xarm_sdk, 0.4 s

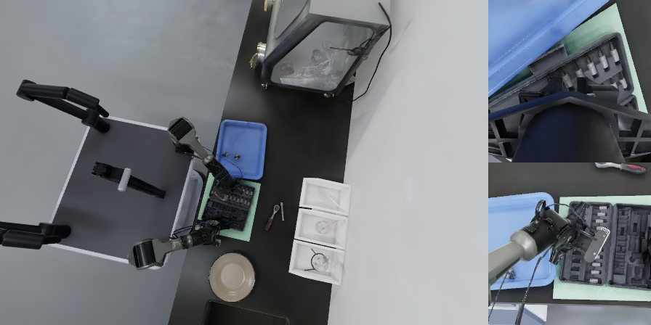R 267 -75 30, 3 35 -94, 100 5 5, 0. L 325 109 42, 30 -8 -95, 82 -49 30, 18. Camera 400 -88 1337, -4 25 -97, 98 20 1
right.set_servo_cartesian([267.3, -74.5, 30.1, 176.8, -20.4, 94.0])
right.set_gripper_position(0)
left.set_servo_cartesian([325.0, 109.5, 41.6, 162.4, -4.9, 60.9])
left.set_gripper_position(180)

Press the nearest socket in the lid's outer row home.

right.set_servo_cartesian([264.0, -76.1, 19.2, 178.0, -19.6, 93.4])
left.set_servo_cartesian([323.9, 110.5, 29.4, 163.8, -5.0, 61.2])
left.set_gripper_position(170)
